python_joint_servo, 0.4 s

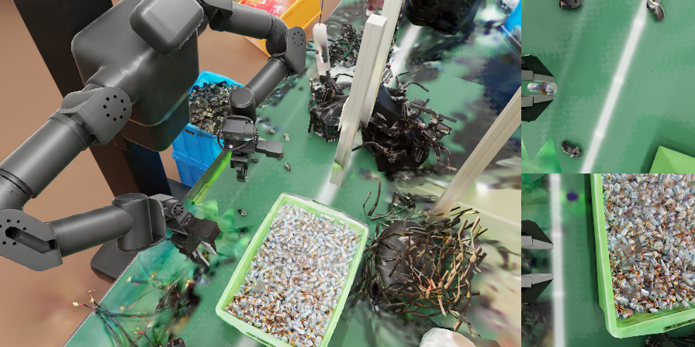R joints -30 -90 78 -145 -104 1 -55, 258 -269 133, 43 0 -90, -9 -99 -5, 29. L joints -58 42 -112 -133 132 -27 76, 200 58 68, 2 -5 -100, 26 -96 6, 15. Camera 592 -646 1133, -25 55 -79, 91 42 0
right.servo_j([-0.519, -1.575, 1.353, -2.534, -1.806, 0.025, -0.968])
right.gripper.move(0.029)
left.servo_j([-1.020, 0.725, -1.960, -2.322, 2.307, -0.476, 1.331])
left.gripper.move(0.015)

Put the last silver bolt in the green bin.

left.servo_j([-1.127, 0.657, -1.894, -2.295, 2.437, -0.466, 1.304])
left.gripper.move(0.000)
